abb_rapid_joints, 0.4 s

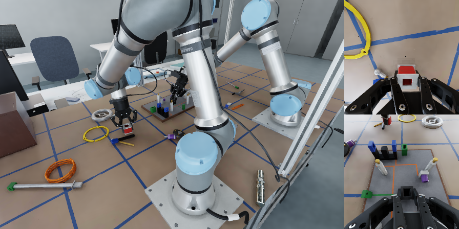R joints 98 -59 105 -142 -56 -81, 565 -3 49, -1 57 -82, 100 2 0, 31. L joints -75 -107 -114 -61 96 23, 465 389 39, -26 4 -97, -16 -99 0, 44. Camera -235 641 579, 66 -52 -54, -63 -78 -1
T_ROB_R: MoveAbsJ [98.3,-59.5,104.8,-141.8,-55.7,-81.1], vmax, fine, tool0;
T_ROB_R: g_MoveTo 31.4;
T_ROB_L: MoveAbsJ [-75.1,-107.5,-114.2,-61.5,96.3,22.7], vmax, fine, tool0;
T_ROB_L: g_MoveTo 43.9;

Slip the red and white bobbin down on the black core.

T_ROB_R: g_MoveTo 0.1;
T_ROB_L: MoveAbsJ [-75.1,-106.5,-113.6,-62.9,96.3,22.7], vmax, fine, tool0;
T_ROB_L: g_MoveTo 4.5;
